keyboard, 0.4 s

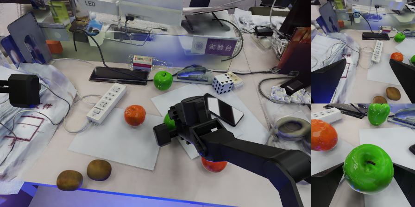R 67 556 395, -29 64 71, 92 -1 38, 86. L -310 310 323, 8 63 77, 99 -1 -10, 86. Camera 600, 0 75 66, 100 0 0

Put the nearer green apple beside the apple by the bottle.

R> x40
